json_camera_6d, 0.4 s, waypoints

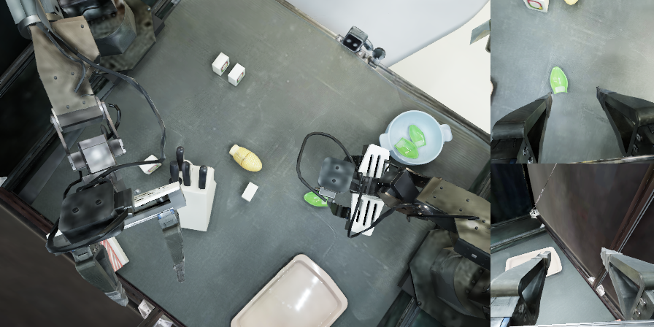R -115 148 414, 33 94 13, -93 35 -14, 62. L 178 47 668, -37 -1 93, 25 -96 9, 57. Camera 763, 0 -15 -99
{"right": {"position": [-0.115, 0.148, 0.414], "rotation": [0.172, 0.075, -0.982, -0.929, 0.345, -0.136], "gripper": 0.062}, "left": {"position": [0.178, 0.047, 0.668], "rotation": [-0.895, -0.269, -0.356, 0.255, -0.963, 0.089], "gripper": 0.057}}

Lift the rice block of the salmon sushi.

{"right": {"position": [-0.149, 0.148, 0.429], "rotation": [0.226, 0.161, -0.961, -0.941, 0.293, -0.172], "gripper": 0.062}, "left": {"position": [0.172, 0.053, 0.654], "rotation": [-0.904, -0.234, -0.358, 0.209, -0.972, 0.107], "gripper": 0.057}}
